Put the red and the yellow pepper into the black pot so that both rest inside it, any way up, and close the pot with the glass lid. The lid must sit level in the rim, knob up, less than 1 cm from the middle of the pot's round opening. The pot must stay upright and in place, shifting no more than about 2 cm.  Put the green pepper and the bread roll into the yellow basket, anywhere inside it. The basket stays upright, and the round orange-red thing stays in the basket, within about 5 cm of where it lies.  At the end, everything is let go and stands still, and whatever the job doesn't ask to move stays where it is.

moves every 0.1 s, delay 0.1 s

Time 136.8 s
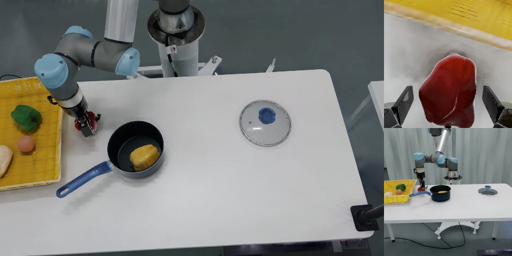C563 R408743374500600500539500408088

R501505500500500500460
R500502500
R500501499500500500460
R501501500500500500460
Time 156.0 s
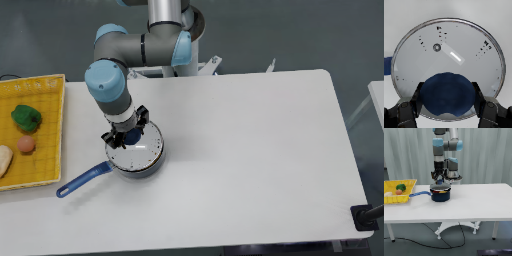C563 R452716348500600500426500432062

R501516501
R501515501
R501511501500500500526
R501507501500500500526
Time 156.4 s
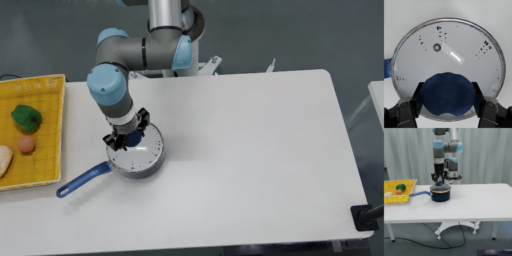C563 R452719348500600500426500432062

R501504500500500500526
R501502500500500500526
R501501500501500500522
R501501501501499500505
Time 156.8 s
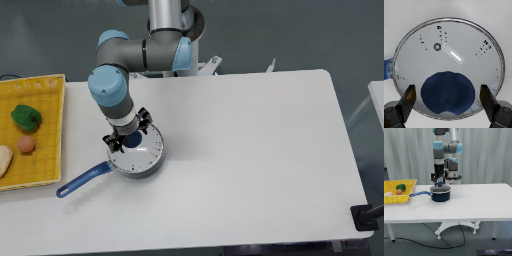C563 R452720348500600500426500432086

hold
hold
hold
hold
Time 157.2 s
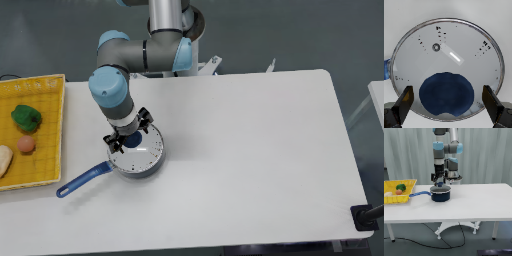C563 R452721348500600500427500432088

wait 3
R499489499
R499478500
R510465498
R521454496
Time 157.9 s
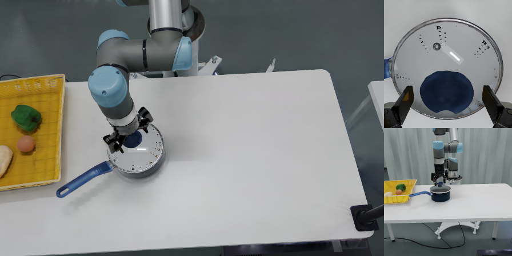C563 R452719348500600501427500432088

R537451494
R550451492
R559452491
R564453490
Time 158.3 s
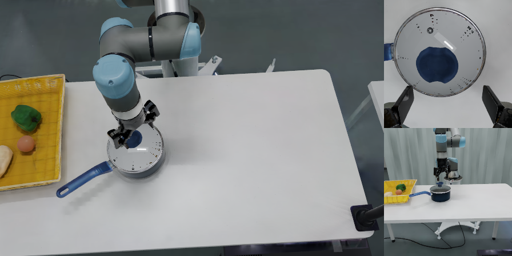C563 R460708347500600501427500432088

R566453490
R567454490
R561459491
R554464492
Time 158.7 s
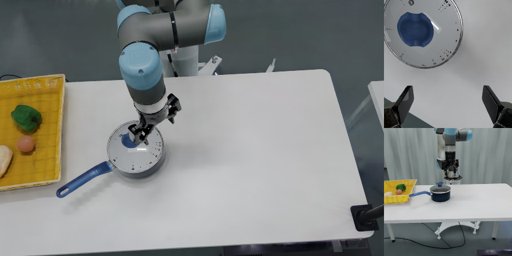C563 R476697345500600501427500432088

R538474495
R524483497
R513490499
R506495500
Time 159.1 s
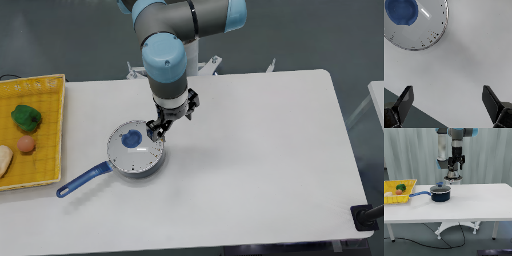C563 R486691344500600501427500432088

R503497500
R501498500
hold
hold
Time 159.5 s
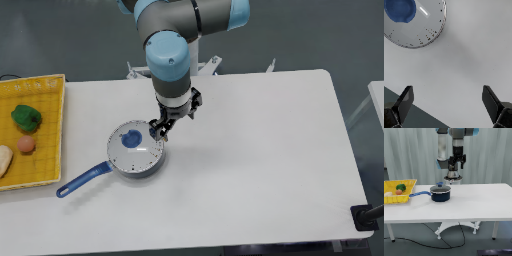C563 R487689344500600501427500432088

hold
hold
hold
hold
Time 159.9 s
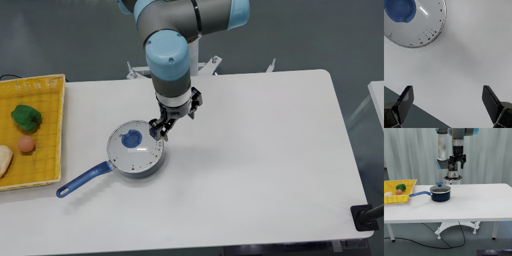C563 R487689344500600500427500432088

hold
hold
hold
hold
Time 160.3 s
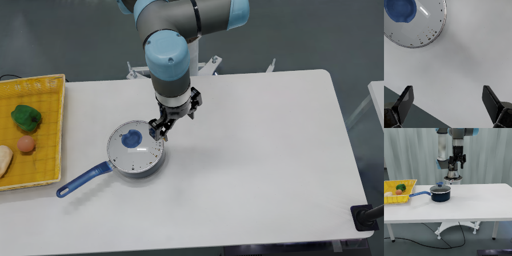C563 R487689344500600500427500432088

hold
hold
hold
hold
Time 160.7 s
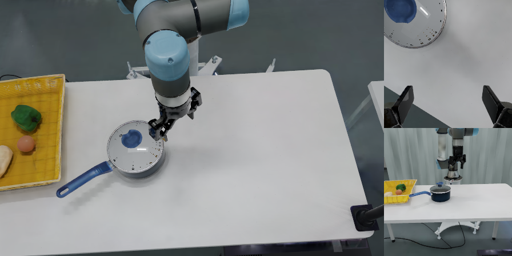C563 R487689344500600500427500432088

done
